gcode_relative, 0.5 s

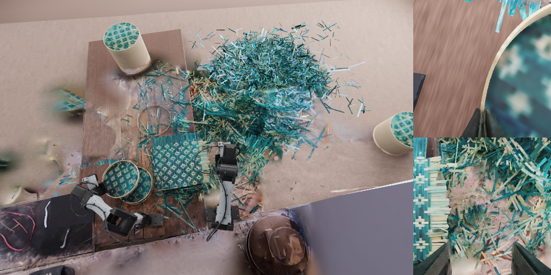R 274 -267 315, 50 2 -87, 4 -100 0, 50. L 217 476 120, 49 16 -86, 35 -94 3, 3. Camera -26 -201 1453, 34 1 -94, -8 -100 -5

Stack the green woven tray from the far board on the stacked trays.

T2 G91 G1 X-3.7 Y-27.3 Z-35.6 A1.5 B-3.4 C-8.9 S0.0
